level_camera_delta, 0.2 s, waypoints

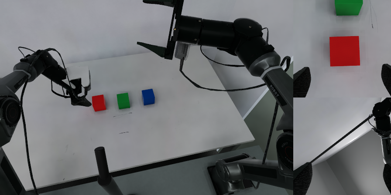R -4 253 402, -97 -3 22, -16 79 -59, 93. L -244 603 456, 41 91 9, 21 0 -98, 94. Camera 700, 0 81 59, 100 1 0

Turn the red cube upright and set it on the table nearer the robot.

R500500500500500500501 L511524504500499500501
